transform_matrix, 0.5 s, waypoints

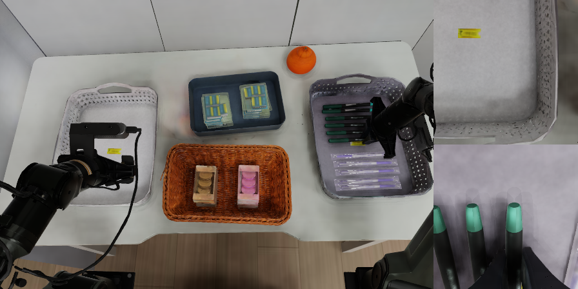R 364 -372 17, 0 17 -99, -100 0 0, 9. L 250 267 203, 46 -2 -89, -6 -100 -1, 99. Camera -2 1 864, 40 4 -92, -3 -100 -6
right matrix: -0.002 -1.000 0.002 0.364 -0.986 0.003 0.168 -0.372 -0.168 -0.002 -0.986 0.017; gripper: 0.009
left matrix: 0.884 -0.062 0.464 0.250 -0.059 -0.998 -0.021 0.267 0.464 -0.009 -0.886 0.203; gripper: 0.099

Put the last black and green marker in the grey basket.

right matrix: -0.003 -1.000 0.003 0.364 -0.986 0.004 0.168 -0.372 -0.168 -0.002 -0.986 0.017; gripper: 0.024
left matrix: 0.884 -0.062 0.464 0.250 -0.059 -0.998 -0.020 0.267 0.464 -0.009 -0.886 0.203
